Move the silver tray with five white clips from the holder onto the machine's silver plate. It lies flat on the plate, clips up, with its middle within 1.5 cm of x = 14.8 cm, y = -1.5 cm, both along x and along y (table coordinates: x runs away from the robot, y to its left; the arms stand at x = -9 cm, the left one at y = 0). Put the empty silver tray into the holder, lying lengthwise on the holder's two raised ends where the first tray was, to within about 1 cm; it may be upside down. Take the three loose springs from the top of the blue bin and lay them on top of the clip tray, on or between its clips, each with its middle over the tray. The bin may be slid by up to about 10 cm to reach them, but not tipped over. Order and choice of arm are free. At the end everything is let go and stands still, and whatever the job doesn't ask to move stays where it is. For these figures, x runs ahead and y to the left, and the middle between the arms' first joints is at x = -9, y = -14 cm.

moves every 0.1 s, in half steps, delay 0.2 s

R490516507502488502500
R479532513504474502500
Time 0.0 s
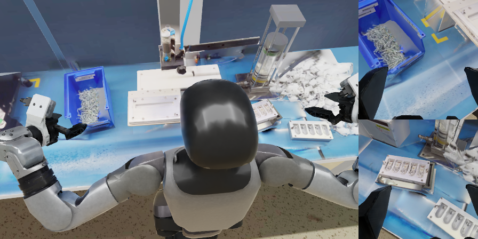C557 R595629348454559566583502556082e594621285 L426633337534560572591497459082e437624275

R469548518504462504500
R465556520504456504500e505502522
R463558520504454506500e505496528
R461554522506452506500
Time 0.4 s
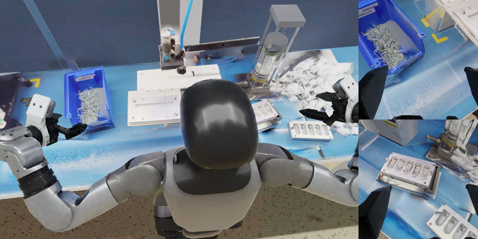C557 R591637352440557557570502572082e594623289 L426633337534560572591497459082e437624275

R463548522506454504500
R463546518502454498500
R465542514498454494500e501492558
R469540514497456488500e499478560
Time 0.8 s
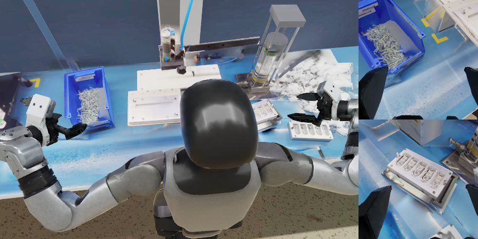C557 R585644356427553543551500586082e595623296 L426633337534560572591497459082e437624275

R471532513495458486500
R471528511495458486500
R476524509495460482500
R480526505493464482500
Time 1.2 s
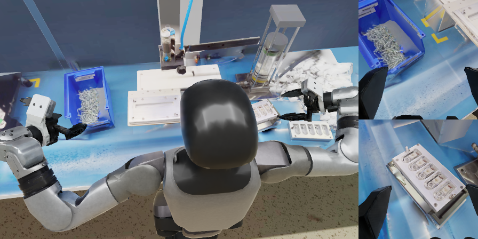C557 R578649360424561521524496597082e594619307 L426633337534560572591497459082e437624275

R482530501489464479500
R486526501487466477500
R490528499487466475500
R492534498485468473500
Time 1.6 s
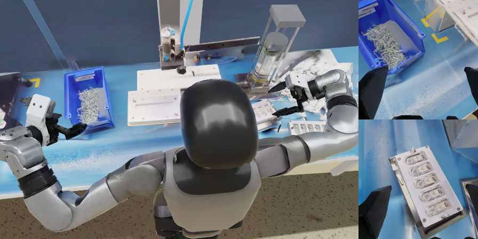C557 R572650364431572501495493600082e590613320 L426633337534560572591497459082e437624275

R488538497489468475500
R488536497493474478500
R490524501499480482500
R488514503503484486500
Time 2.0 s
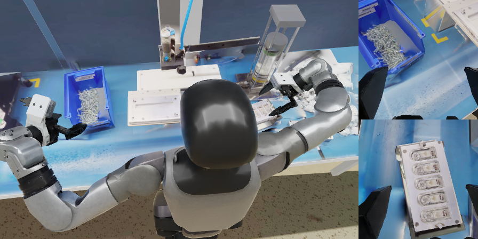C557 R569656363443581484476502597082e587610327 L426633337534560572591497459082e437624275

R488510505505488490500
R488508505504490492500
R488506505504492494500
R488506505504492496500
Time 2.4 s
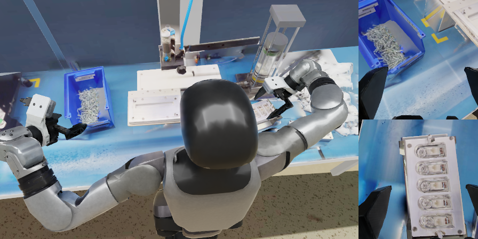C557 R568659363449584481469503595082e586610329 L426633337534560572591497459082e437624275

R490504505504494496500
R490504505504494496500e492486508
R490502505504494496500e492486508
R492500504
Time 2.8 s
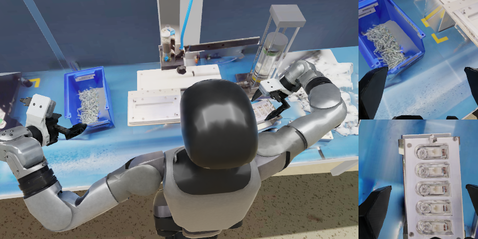C557 R566661363453586480466503594082e586609329 L426633337534560572591497459082e437624275

R494498504
R494494508
R494492508
R496492508
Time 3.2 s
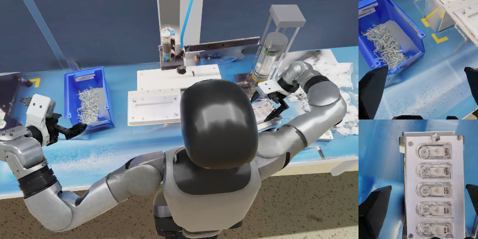C557 R566662362454586479464504593082e585608330 L426633337534560572591497459082e437624275

R496492508
R498496504
R500498502
R500498502
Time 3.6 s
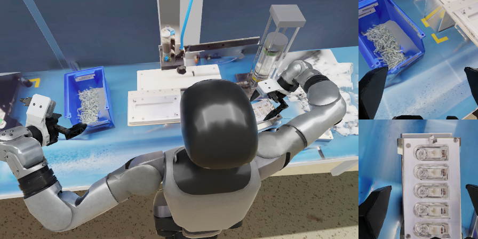C557 R566661363454586480464502593082e585608330 L426633337534560572591497459082e437624275

hold
hold
hold
hold
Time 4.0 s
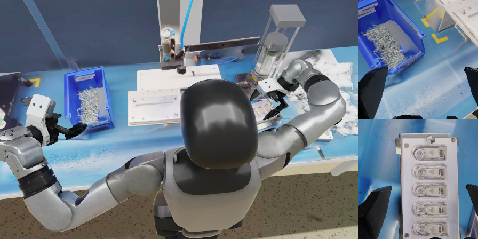C557 R566661364453586481465502593082e585608330 L426633337534560572591497459082e437624275

R500514500
R500526502
R502526500
R504524498
R504524498
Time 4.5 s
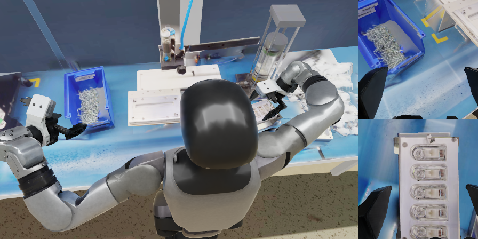C557 R565664364453586480464502593082e584610331 L426633337534560572591497459082e437624275

R504526496
R504518496
R506514496
R506516496
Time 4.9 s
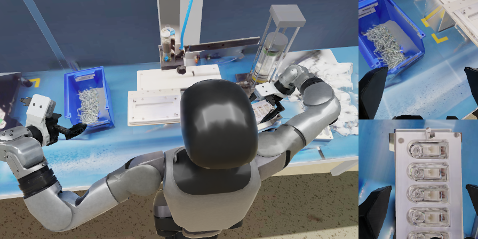C557 R565667364452586481464501593082e584611332 L426633337534560572591497459082e437624275

R506520494
R506520494
R506520494
R506514494
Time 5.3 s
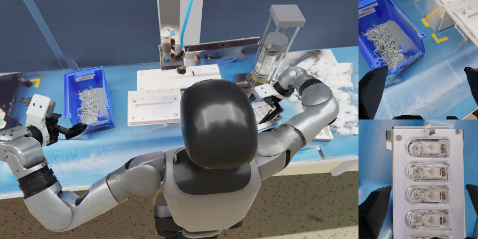C557 R565669364452586481464501593082e584612332 L426633337534560572591497459082e437624275

R506510494498498496474
R508508494498498496474
R506506496498500498484
R506506496498500498484
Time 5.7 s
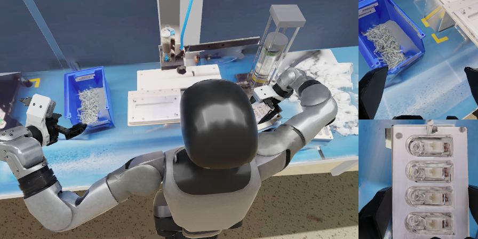C557 R565670364452586481464501593073e583613333 L426633337534560572591497459082e437624275

R506506496498500498484
R506506496
R504506496
R504506496
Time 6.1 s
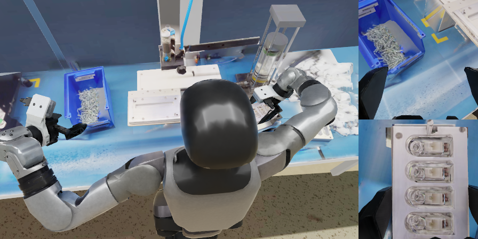C557 R565670364453586480463501593073e583613333 L426633337534560572591497459082e437624275

R504506498
R504506496
R504506496
R502506496
R504506496
R504506496
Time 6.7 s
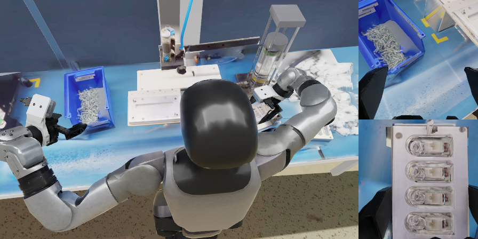C557 R565670364453586480463501593073e584612332 L426633337534560572591497459082e437624275

R504506496
R504506496
R504506496
R504506496
R502482498
R502460498
R482426493498504500490
R460402492502506502490
R427402480502508502490
R410416467498510500490
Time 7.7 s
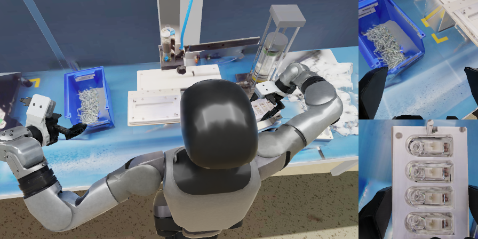C557 R563659364453587483467501594073e585607329 L426633337534560572591497459082e437624275

R398424461496510500490
R396426463498512500490
R399438469498510504490
R407450475500510504490
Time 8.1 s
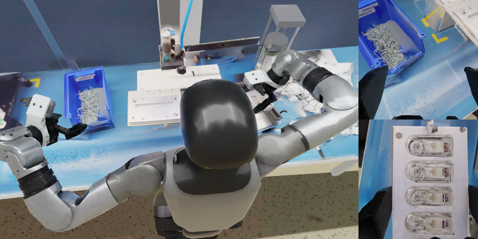C557 R548646359454588486474502596073e585598324 L426633337534560572591497459082e437624275

R415460480500508504490
R441468487
R439476489500504504490e483494521
R428478492502506504490e474492531
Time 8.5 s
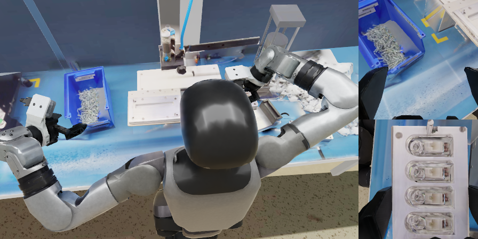C557 R535640356453587488479502598073e582594325 L426633337534560572591497459082e437624275

R408474489504504504490
R436474491504502504490
R438478493502504504490
R430480496504506504490
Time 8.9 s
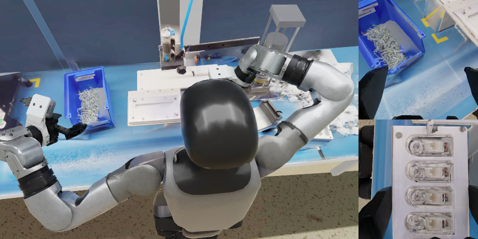C557 R523639355453588490484503599073e576591331 L426633337534560572591497459082e437624275

R408478491504504506490
R436478495504504508490
R436478499504504508490
R428478500504506506490
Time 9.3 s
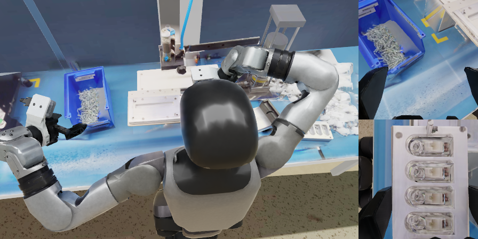C557 R512638354453588491487503599073e569589335 L426633337534560572591497459082e437624275

R406476495504504506490e432498533
R436476497504504508490e459504522
R436476503503504510490
R427480508504504508490
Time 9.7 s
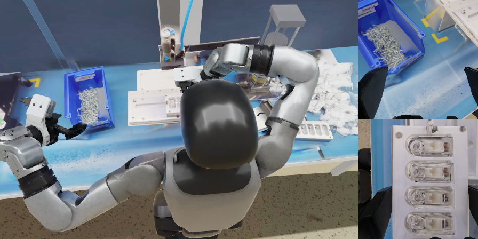C557 R501639353454588492490503599073e559588340 L426633337534560572591497459082e437624275

R407482507502502508490
R434476507503502510490
R441478511503502510490e457512510
R441484511504500508490e456516508
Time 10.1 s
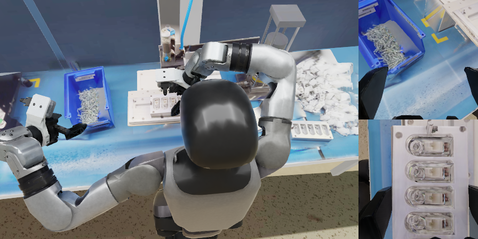C557 R489639354454589493491503600073e549590343 L426633337534560572591497459082e437624275

R433484509504498508490
R449478515508500508490
R467488512506500508490
R478496507506500508490
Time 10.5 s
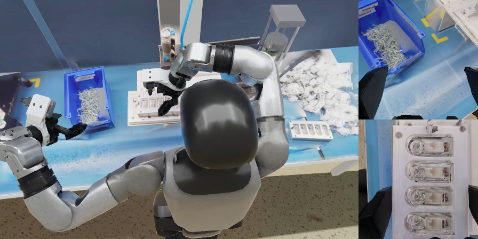C557 R481641355454589493492503600073e541593344 L426633337534560572591497459082e437624275

R482500505506498508490
R484500503504498506490
R486494499504498506490
R488494501504498506490e502512506
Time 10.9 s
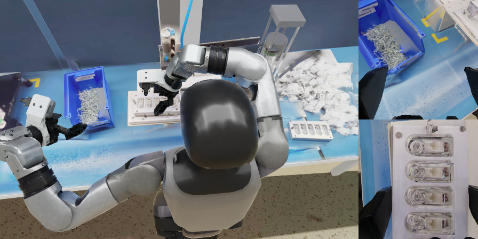C557 R479643356453588495493502600073e539595345 L426633337534560572591497459082e437624275

R492498500502498506490e504516508
R494500500
R496502498
R496502498
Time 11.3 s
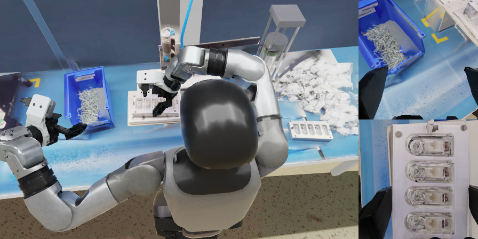C557 R478644356451587494492502600072e539597346 L426633337534560572591497459082e437624275

R496502498
R496502498
R496502498
R496502498
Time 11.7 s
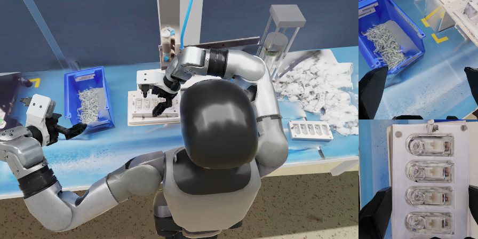C557 R478644356451587495492501600072e539597346 L426633337534560572591497459082e437624275

R496502498
R498502498
R496502498
R496502498
R496502498
R496502498
R498502498
R496502498
R496502498
R498502498500498500514
R496502498500498500510
R498502498500498500508
R498496500
R498496500
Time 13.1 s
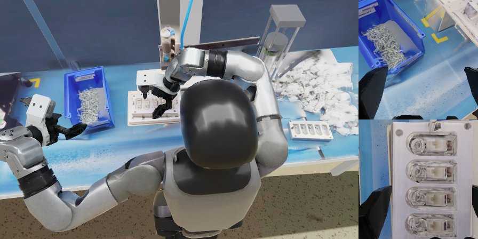C557 R478645355451587495492501600081e539597346 L426633337534560572591497459082e437624275

R498496500
R500496500
R500496500
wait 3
R498476500
R496454500
R523442481
R550444461
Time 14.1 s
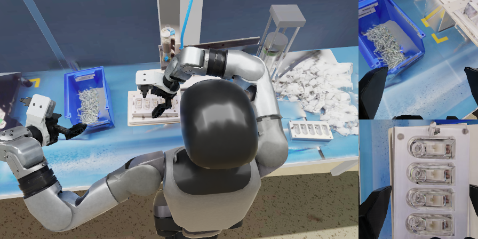C557 R477641355451587495491500600081e541595345 L426633337534560572591497459082e437624275

R574468456
R578492464496496494500
R581506476496496492500e566514501
R553510483496498494500e540516504
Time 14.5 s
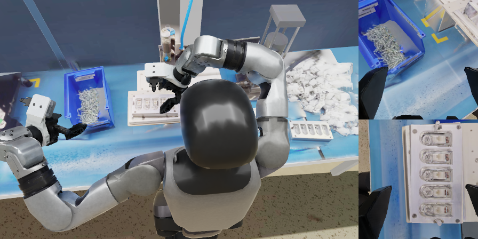C557 R488633352450587497493499600081e549591344 L426633337534560572591497459082e437624275

R555510491498498494500
R564508501500500494500
R580512506500500492500
R552512501498498494500
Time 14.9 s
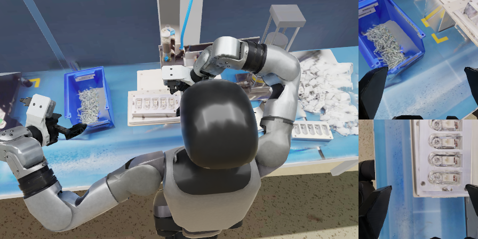C557 R499633351452588497493500600081e558593343 L425633337534560572591497459082e437624275

R554512501498498494500
R564512503498498494500
R580512508500500494500
R550512503500498494500
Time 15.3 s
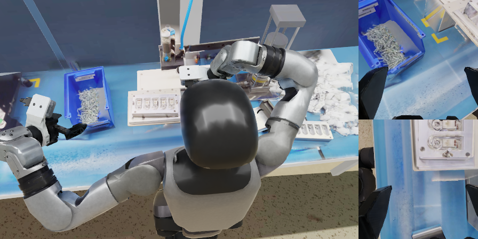C557 R511634352455589497494500600081e568594339 L425633337534560572591497459082e437624275

R554516503498498492500
R564520501496498492500
R582522506499500490500
R552518501498498492500
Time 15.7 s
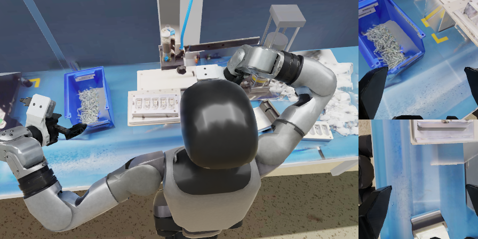C557 R522635353457590498495500600081e576595334 L425633337534560572591497459082e437624275

R552520501499498490500
R564522499497500488500
R582526502497502486500
R554520499497498490500
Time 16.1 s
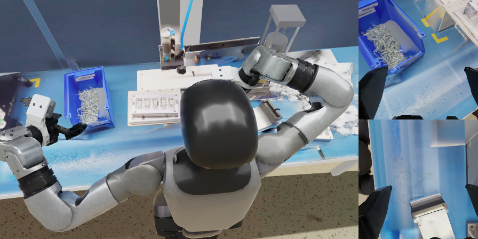C557 R533637354461592499495499600081e582597327 L425633337534560572591497459082e437624275

R554522499497498490500
R564526499497500488500
R580530500497502486500
R554522499497500490500
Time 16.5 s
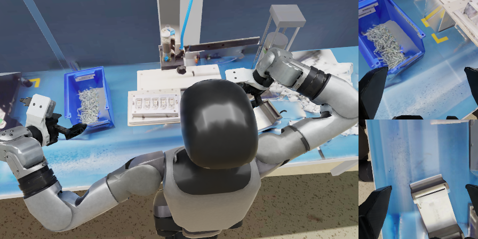C557 R546640354467595499496500600081e587598320 L425633337534560572591497459082e437624275

R554520499497500490500
R564524499497500488500
R582528500497502486500
R556522499497500490500
